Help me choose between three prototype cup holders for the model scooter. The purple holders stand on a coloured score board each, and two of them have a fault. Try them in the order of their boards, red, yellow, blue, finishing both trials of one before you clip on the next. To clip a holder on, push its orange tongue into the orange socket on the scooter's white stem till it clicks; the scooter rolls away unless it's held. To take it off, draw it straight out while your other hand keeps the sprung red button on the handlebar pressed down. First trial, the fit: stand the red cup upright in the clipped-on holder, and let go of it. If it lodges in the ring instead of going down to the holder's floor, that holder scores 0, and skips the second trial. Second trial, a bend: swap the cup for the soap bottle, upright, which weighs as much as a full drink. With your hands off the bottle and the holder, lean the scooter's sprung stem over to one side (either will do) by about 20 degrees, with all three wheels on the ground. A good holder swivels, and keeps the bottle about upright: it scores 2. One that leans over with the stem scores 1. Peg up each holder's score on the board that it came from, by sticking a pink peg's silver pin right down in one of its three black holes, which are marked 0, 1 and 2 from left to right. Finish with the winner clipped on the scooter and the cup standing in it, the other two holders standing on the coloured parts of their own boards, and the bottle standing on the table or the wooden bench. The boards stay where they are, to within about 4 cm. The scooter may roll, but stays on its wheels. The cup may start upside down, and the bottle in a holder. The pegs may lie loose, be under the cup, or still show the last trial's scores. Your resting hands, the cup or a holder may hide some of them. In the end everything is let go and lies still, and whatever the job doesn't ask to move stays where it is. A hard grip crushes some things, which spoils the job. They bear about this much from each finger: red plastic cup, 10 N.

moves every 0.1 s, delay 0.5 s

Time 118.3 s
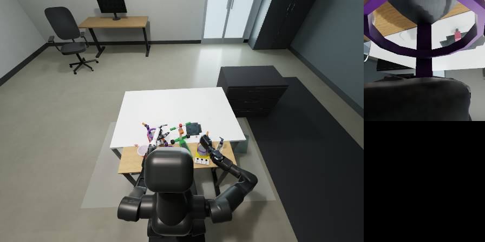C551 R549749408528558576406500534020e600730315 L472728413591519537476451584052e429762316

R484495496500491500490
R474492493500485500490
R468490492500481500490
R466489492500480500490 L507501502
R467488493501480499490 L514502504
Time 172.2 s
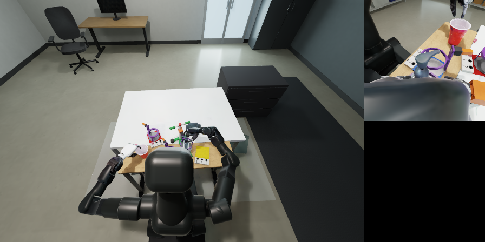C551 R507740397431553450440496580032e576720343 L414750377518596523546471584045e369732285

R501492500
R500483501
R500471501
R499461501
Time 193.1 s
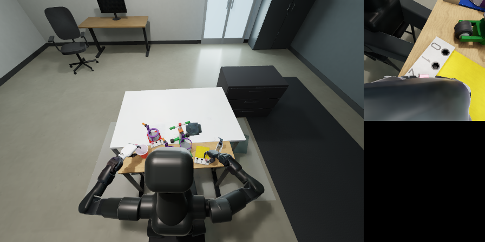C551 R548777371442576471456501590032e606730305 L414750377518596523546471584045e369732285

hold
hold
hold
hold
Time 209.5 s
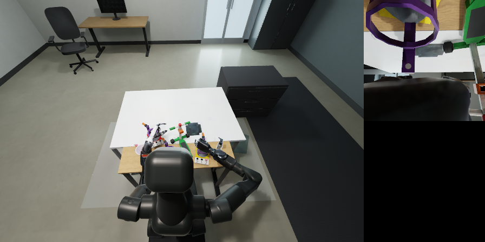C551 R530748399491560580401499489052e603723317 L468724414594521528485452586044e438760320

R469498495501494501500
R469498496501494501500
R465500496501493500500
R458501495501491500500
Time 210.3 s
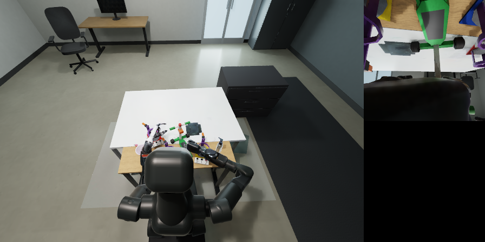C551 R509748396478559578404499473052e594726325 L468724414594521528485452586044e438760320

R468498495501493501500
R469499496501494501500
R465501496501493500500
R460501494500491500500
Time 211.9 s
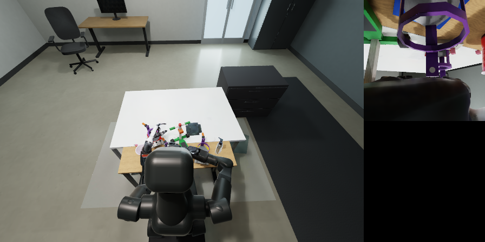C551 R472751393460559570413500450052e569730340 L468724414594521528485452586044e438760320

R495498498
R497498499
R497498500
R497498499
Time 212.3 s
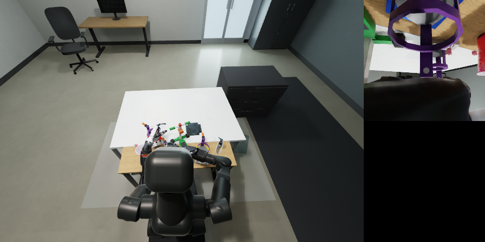C551 R469751393458559569414499449052e567730341 L468724414594521528485452586044e438760320

R497497499
R498498499
R498499499
hold
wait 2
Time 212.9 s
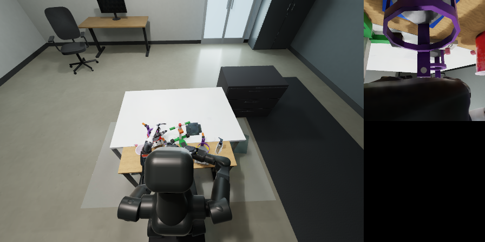C551 R468751393458559569414499449052e566730342 L468724414594521528485452586044e438760320

hold
R495505508
R490510515
R488514518
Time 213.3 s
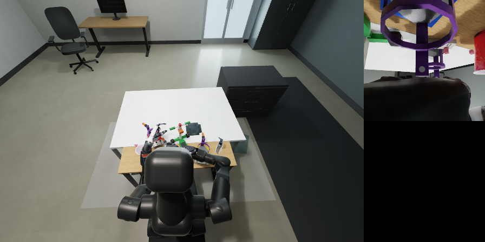C551 R468751392457558569415499448052e565730342 L468724414594521528485452586044e438760320

R488513515
R491508510
R495503504500500500460
R497500500500500500460
R499500500500500500470
R500500500500500500485
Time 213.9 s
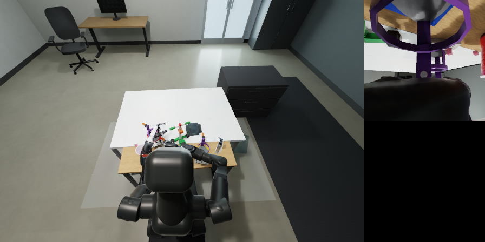C551 R465755399458558569414499448052e560731343 L468724414594521528485452586044e438760320

R500500500500500500485
R500500500500500500485
R500493500
R501485501
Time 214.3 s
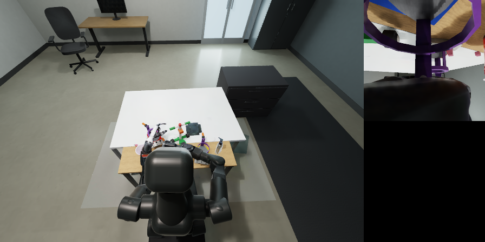C551 R464756400457558569415499448020e558731344 L468724414594521528485452586045e438760320

R501480501
R503477503
R503484504
R502491503
R502496503
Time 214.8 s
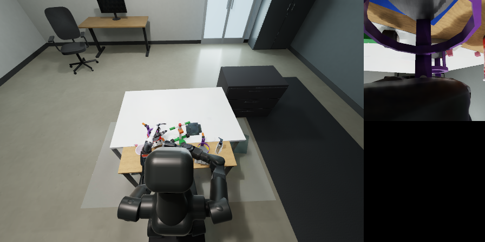C551 R463755399457559569415500447020e558730344 L468724414594521528485452586045e438760320

R502498502
R502497502
R502497502
R502498502
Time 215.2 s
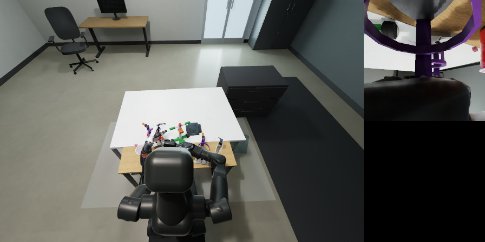C551 R463750399457558569415500447020e559728345 L468724414594521528485452586045e438760320

hold
hold
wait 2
R514496497500502500490
R528493494500503500490
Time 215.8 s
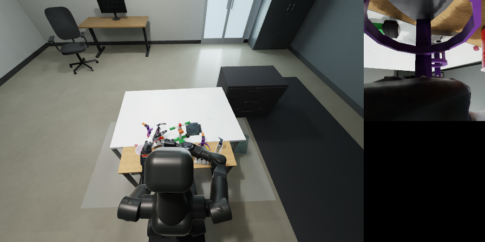C551 R464749400457558569415500448020e561727345 L468724414594521528485452586045e438760320

R525496496
R529499498499504499490 L506503501
R534497495499504499490 L511505503
R539493492500504500490 L516507503
R531498497500504499490 L514505502
R531500501500504499490 L513504502
R535499503500504500490 L513504503
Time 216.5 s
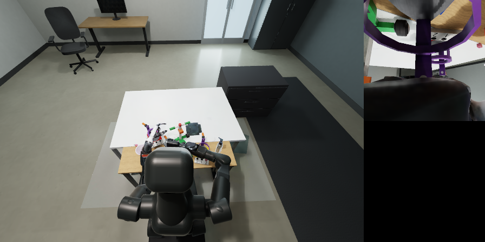C551 R472746398460558571413500451020e568726343 L468724414593521529485452586045e438760320

R539499504500505500490 L515504503
R531501504499504500490e522491491 L512503502
R524502504499502500490e516492494 L510502501
R520503505500501499490 L509502501
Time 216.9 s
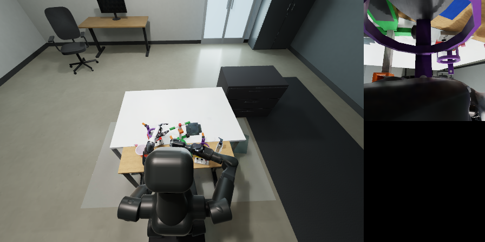C551 R484743396463558573411500455020e579724338 L472726415593521529484452586045e441760320

R518501507501502500490 L509502501
R516502507 L508502501
R513502506 L506502501
R511503505500501500490 L505502501
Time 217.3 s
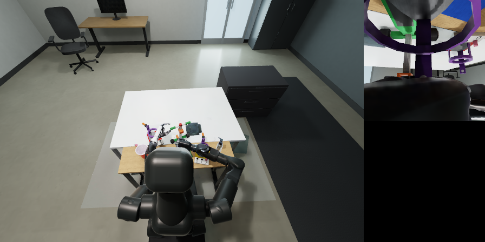C551 R495743397467559574409500459020e586722335 L476727416594521529484452586045e443760320

R509502504 L505501500
R508501503500501500490 L505501500
R508501503 L505501500
R508502503 L505501501
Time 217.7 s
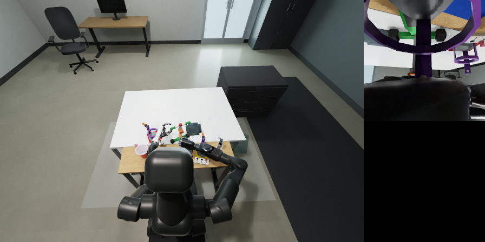C551 R500743399468558575408500460020e588721334 L478728416594521528485452586045e445760320

R506502502 L504501501
R503501501 L503500500500500500460
L502500500500500500460
L501500500501500500478e496501499
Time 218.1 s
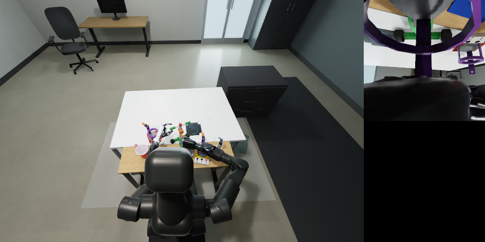C551 R503743401469558576408501462020e589720333 L479728416594521528484452586045e445760320

L501500500500500500485
L501500499500500500485
L501501499500500500485
hold
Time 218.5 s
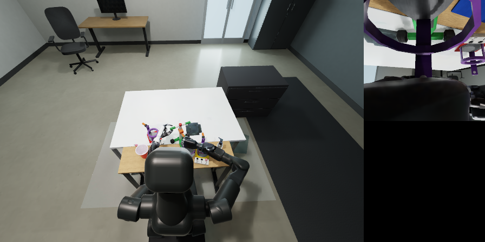C551 R504743401469558576408501462020e590720333 L480729417593521529484452586021e445760321

hold
hold
hold
hold
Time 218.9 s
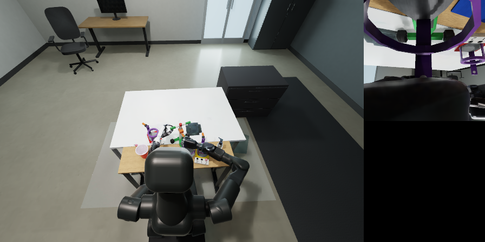C551 R504743401469558576408501462020e590720333 L481729417593521529484452586021e445760321

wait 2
R500501504499501501490
R499501508
R499501507499501501490
R495500505
R494500505
R495500505
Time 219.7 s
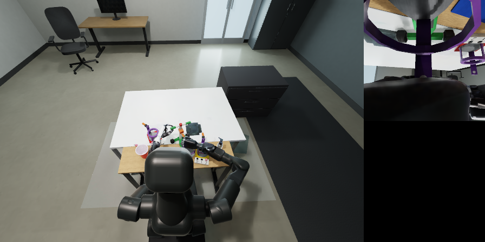C551 R504743402469558575407500462020e590720333 L481729417593521529484452586021e445760321

R494499505
R493499506
R494499505
R495499503
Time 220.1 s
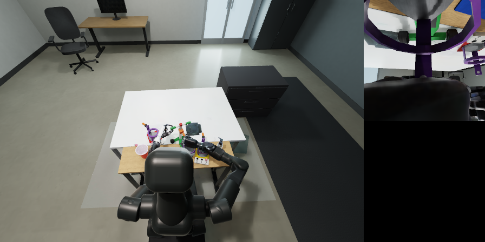C551 R505745404470559575407499464020e589721334 L481729417593521529484452586021e445760320

R496499502
R497499502
R497499501
R497499502
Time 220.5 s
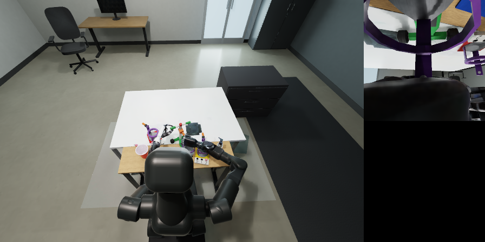C551 R504745406469559575407498463020e587721335 L480729417593521530483452586021e445760320

R497499501
R498499500
L502499499
L502499499
L502499499
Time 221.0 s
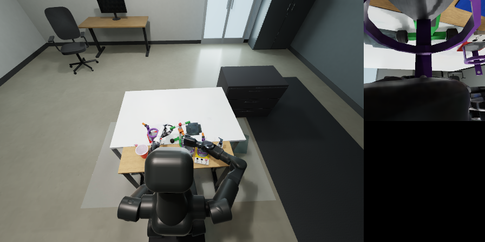C551 R504745406469559575407498463020e587721335 L480729417593521530483452586021e445760320

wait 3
R500498498
R500497495
R499498498
R499499502
R500500504 L498501501
R499500504 L498501501
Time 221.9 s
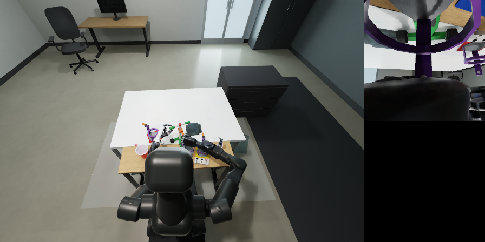C551 R503745406469559575407499463020e586721335 L479729417593521530483452586021e445760320

R498500505 L498501501
R499500503 L498501501
L498501501
L498501501
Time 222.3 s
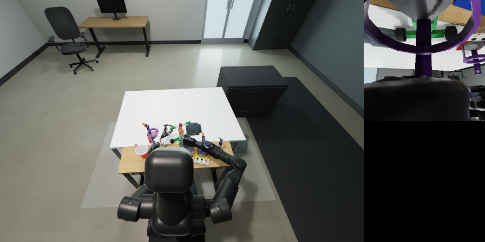C551 R502744407470559575407499463020e586721336 L480729417593521529484452586021e445760320

R501500499 L498501501
R502500499
R502500499
hold
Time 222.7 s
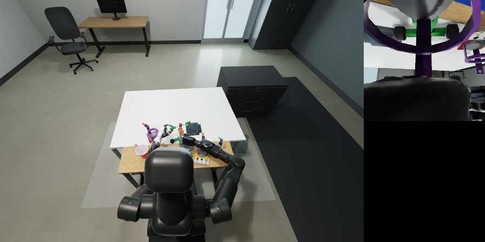C551 R502744408470559575407499464020e585721337 L480729417593521529484452586021e445760320

hold
R498500506
R496501512
R495500511
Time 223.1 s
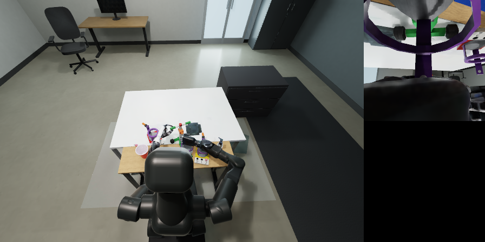C551 R502744408469559575407499463020e584721337 L480729417593521529484452586021e445760320

R495499509
R495500509
R496500507
R496500507
R496500508
R497500508
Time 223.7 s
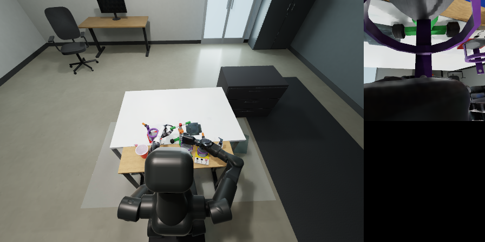C551 R501744411469559575407498463020e582721338 L480729417593521529484452586021e445760320

R498500505
R499500503
R500500500
R502501498
